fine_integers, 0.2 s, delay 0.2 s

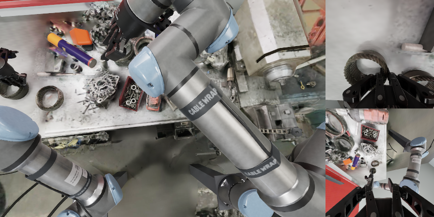R 530 132 483, -8 64 -76, -98 9 18, 48. L 619 677 40, -24 0 -97, 4 -100 -1, 17. Camera 260 20 922, 20 -6 -98, -9 -99 5
52971,13235,48268,-17171,20063,8117,4845,61867,67712,4020,-31114,-654,3863,1712

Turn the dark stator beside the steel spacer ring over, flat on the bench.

52972,13230,48276,-17165,20056,8123,4782,61732,67670,3329,-31139,-652,3882,49
